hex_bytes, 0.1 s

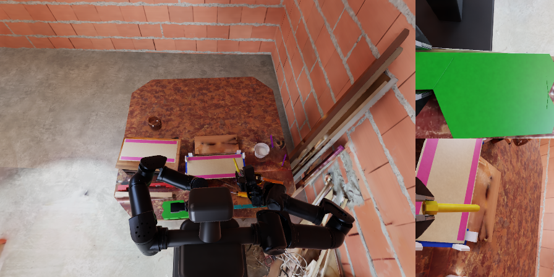R 165 1155 436, -25 60 76, 95 2 30, 17. L -101 1305 254, -19 98 -2, -8 1 100, 50. Camera 1328, -1 87 50, 100 1 0

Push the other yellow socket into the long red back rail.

800800800800800800FFF8037FE7AC800800800846
